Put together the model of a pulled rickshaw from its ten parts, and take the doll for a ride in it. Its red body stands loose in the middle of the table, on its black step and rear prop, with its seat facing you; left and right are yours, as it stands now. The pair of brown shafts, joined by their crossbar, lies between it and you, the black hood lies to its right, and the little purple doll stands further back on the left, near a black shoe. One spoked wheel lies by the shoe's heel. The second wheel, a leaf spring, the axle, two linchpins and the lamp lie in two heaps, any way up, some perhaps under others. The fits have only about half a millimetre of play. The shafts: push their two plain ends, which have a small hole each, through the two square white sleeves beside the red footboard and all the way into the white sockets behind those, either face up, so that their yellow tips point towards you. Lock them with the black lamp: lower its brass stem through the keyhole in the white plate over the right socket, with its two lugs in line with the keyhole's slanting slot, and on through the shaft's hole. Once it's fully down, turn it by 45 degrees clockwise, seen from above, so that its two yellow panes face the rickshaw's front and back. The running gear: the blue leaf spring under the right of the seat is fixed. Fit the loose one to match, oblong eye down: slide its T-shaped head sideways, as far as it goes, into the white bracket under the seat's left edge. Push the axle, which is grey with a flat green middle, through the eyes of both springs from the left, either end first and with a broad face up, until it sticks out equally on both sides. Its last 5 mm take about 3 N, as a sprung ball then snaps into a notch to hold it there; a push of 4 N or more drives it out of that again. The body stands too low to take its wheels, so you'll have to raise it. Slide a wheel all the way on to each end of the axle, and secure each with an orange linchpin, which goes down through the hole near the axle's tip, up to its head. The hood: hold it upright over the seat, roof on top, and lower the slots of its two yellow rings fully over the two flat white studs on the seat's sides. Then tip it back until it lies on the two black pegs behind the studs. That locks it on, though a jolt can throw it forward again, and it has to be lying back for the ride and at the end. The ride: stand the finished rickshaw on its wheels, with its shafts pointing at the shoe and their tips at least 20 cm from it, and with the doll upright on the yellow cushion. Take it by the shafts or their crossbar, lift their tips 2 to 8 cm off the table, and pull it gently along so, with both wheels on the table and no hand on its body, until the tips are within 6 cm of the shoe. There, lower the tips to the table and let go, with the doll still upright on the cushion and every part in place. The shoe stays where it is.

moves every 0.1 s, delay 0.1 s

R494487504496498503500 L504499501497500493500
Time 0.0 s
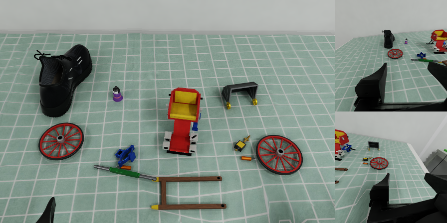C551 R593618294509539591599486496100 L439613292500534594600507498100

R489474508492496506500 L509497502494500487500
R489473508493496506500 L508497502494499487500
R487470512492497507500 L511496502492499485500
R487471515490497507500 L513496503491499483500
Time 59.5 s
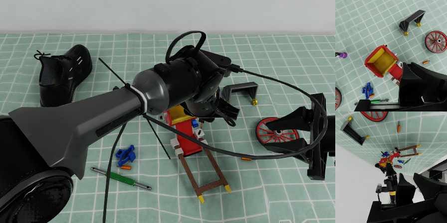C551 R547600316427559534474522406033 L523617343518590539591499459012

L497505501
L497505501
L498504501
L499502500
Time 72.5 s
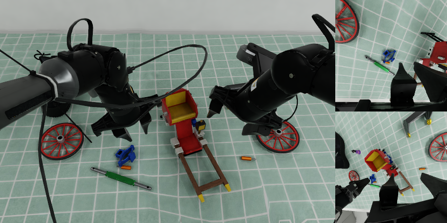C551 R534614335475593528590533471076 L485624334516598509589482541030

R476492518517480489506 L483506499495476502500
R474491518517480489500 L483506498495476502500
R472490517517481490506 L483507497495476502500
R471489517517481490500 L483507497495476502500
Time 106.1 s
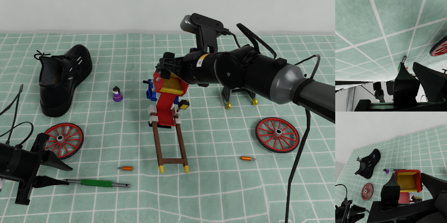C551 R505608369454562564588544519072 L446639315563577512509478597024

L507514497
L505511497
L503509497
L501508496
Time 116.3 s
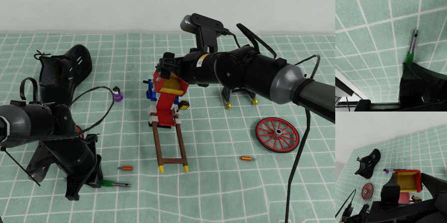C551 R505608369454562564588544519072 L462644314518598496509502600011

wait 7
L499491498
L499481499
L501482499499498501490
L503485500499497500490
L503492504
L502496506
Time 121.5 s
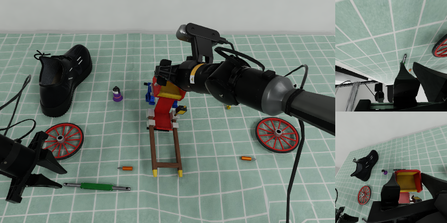C551 R505611368460560569590542516072 L443636312554584501511492599024

R500490500 L494490500506501493500
R500492500 L495490501506501493500
R500495500 L495490501506500493500
R500498501 L496491500505500494500
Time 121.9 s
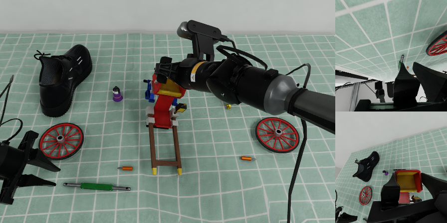C551 R505609368459559570589542516072 L441635312559581507510485598024

L499492499503501496500
L501493499501501497500
L502493499
L502494498
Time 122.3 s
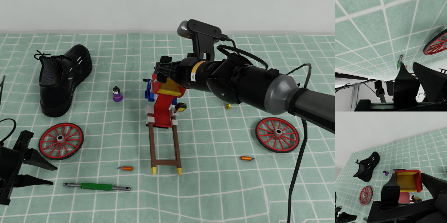C551 R505608368459559570589542516072 L440634313561578510509480598024

L502494499
L501495499
L500496500
L499497501
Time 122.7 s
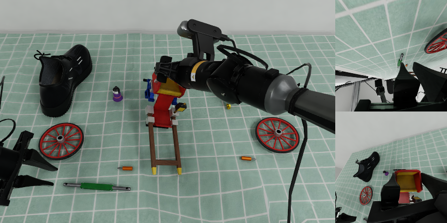C551 R505608368459559570589542516072 L440633312563577509509481598024

L499497502
L499498502
L499498502
hold
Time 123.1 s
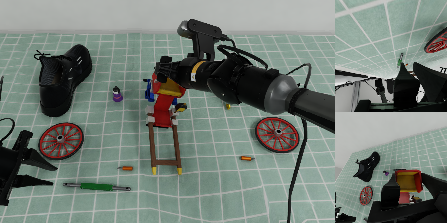C551 R505608368459559570589542516072 L440633312563577509509481598024

hold
hold
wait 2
L507509498
L513516498
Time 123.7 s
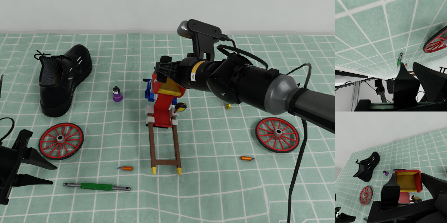C551 R505608368459559570589542516072 L440632312563577510509480598024

L513517497
L512519498499499501500
L511519498
L510519497
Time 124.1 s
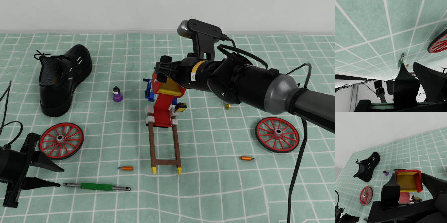C551 R505608369459558570589543516072 L444636312563577511508479597024

L509516497
L507514497
L507514498
L507514498
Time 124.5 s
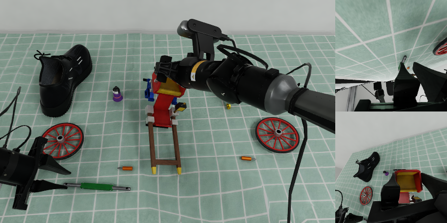C551 R505608369459558570589543516072 L446639312562577512508479597024

L507514498
L506513497
L504510497
L502508496
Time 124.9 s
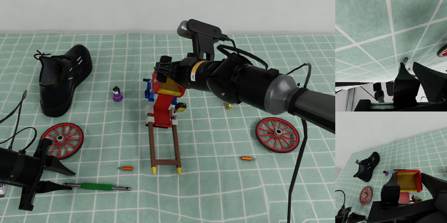C551 R505608369459559570589542516072 L448641313562577512508479597024

L502507496
L502507496
L501507496
L501506497
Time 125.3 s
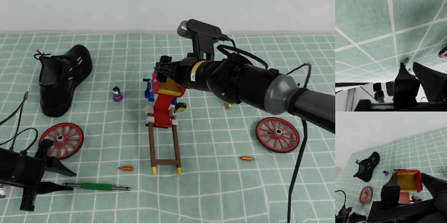C551 R505608369459559570589542516072 L448642313562577511508479598024

L501504498
L500503498
L500503498
L500503498
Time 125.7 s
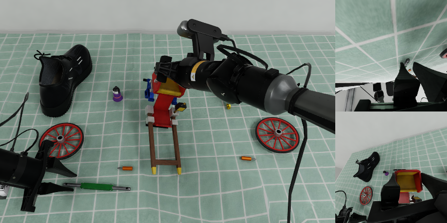C551 R505608369459559570589542516072 L448642312562577511508480598024

L500503498
L500503498
L500503498
L500503498
L500502498
L501502498
L500503498
L500503498500500500476
L500502498500500500476
L500501500500500500490
L499501501500499500494
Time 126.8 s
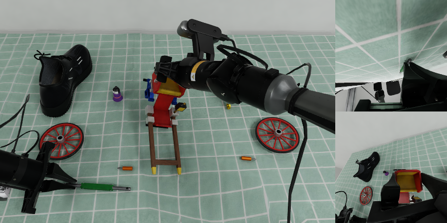C551 R505608369459559570589542516072 L449642312563577510508480598007

L499500501500499500494
L499500501500499500494
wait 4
L498487503500500502494
L498474506
L495470520500501508494
L495469532501502512494
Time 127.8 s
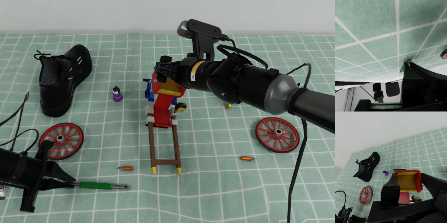C551 R505608369459559570589543516072 L448641313560579510507482598007

L497470538500502513494
L499466546502499515494
L501461552504497517494
L506455554507495516494
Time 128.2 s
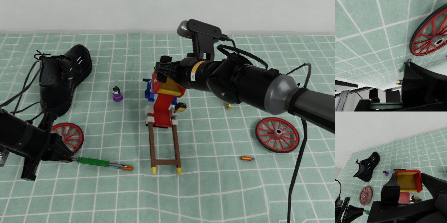C551 R505608369459559570589543516072 L446633327547588511511482598007

L508452554509493516494
L511450551511491513494
L514447549512490512494
L518448544513490509494
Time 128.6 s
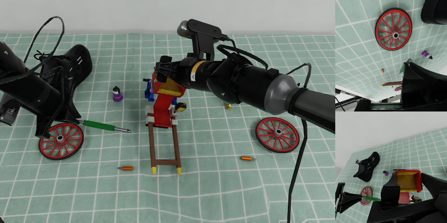C551 R505608369459559570589543516072 L450620344531593521508475596007

L521448540514490507494
L517464526510493504494
L511478515506496502494
L507488507503498501494
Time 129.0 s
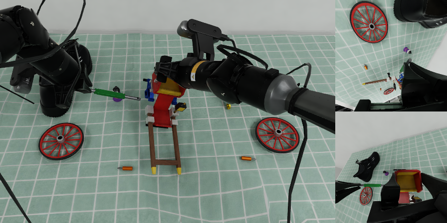C551 R505608369459559570589543516072 L456610355522592534502465594007

L506490505503499501494
L507489504503499500494
L505488504504499500494
L503487503503499500494
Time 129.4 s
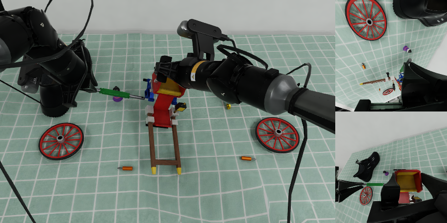C551 R505608369459559570589543516072 L459610357522592534501465594007

L501487503503499501494
L500487502
L500486502
L499486502503500500494
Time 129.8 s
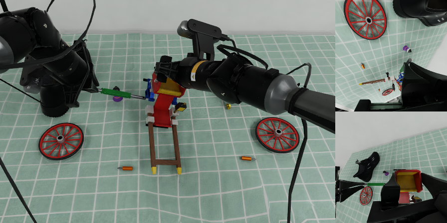C551 R505608369459559570589543516072 L459611357521592534501465594007

L500488501
L500490500
L500491499
L500492499
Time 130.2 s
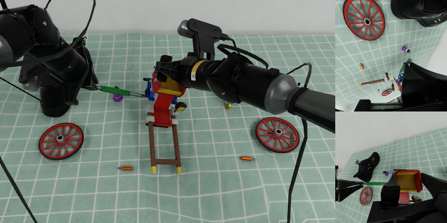C551 R505608369459558570589543516072 L459609358520591535501464593007

L501494500
hold
L500503498
L500504498
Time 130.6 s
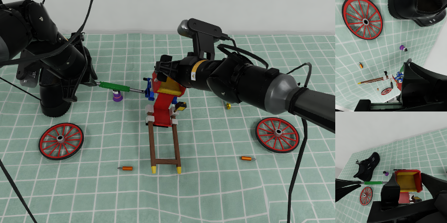C551 R505608369459558570589543516072 L459607358521590538501461592007

L500504499
L499503499
L499503499
L499503499
L500503499
L500503499
hold
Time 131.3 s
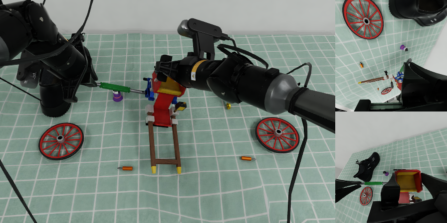C551 R505608369459558570589543516072 L459607358521591537501462592007

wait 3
L501499501501499500494
L501498501
L501498502
L501497502
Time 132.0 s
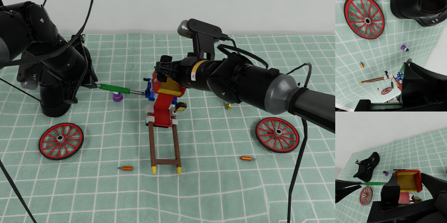C551 R505608369459558570589543516072 L459607357521591536500463593007

L501498502
L501498502
L501497502
L501497502
L500498502
L500498502
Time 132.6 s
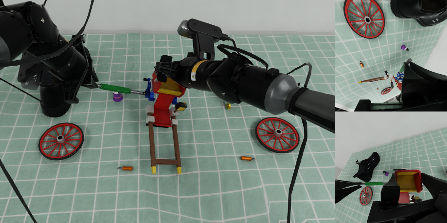C551 R505608369459558570589543516072 L460607357521591536500463593007

L500498501
hold
hold
hold
L499499501
L499500501
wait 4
L501501502
L503501502
L504502502
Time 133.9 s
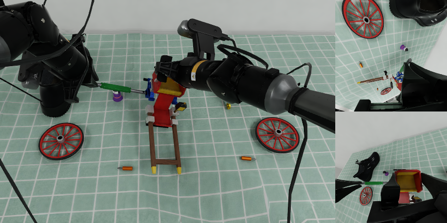C551 R505608369459558570589543516072 L460607358521590538500462592007

L506503501
L505504501
L503504501
L503504501
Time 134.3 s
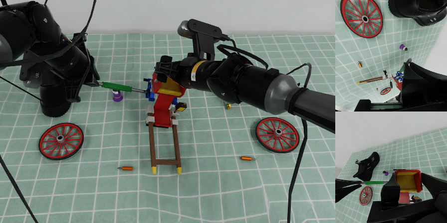C551 R505608369459559570589542516072 L460607358520590538500461592007

L502504501
L502504501
L503504501
L502504501
L502503500
L502502500
R500498500
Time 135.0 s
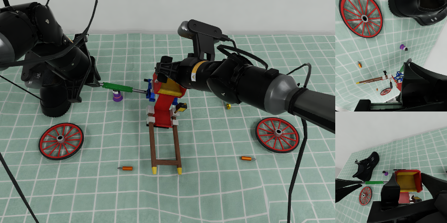C551 R505609369460559570589542516072 L461608358520590538500461592007

R499498500
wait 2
L502501500
L505504500
L510506501
L515507502
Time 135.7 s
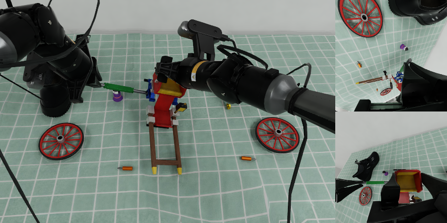C551 R505609369460559570589542516072 L462608359520590538500461592007

L517509502
L517509502
L516508503
L515507504
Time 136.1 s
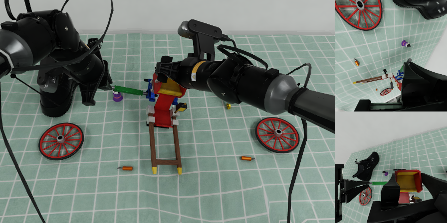C551 R505609369460559570589542516072 L468611359521591537500462593007

L514506504
L512505504
L511505502
L507504502
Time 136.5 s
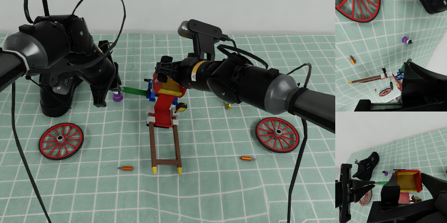C551 R505609369460559570589542516072 L472613360521590537500462592007

L506503501
L506503501
L507504502
L508504502
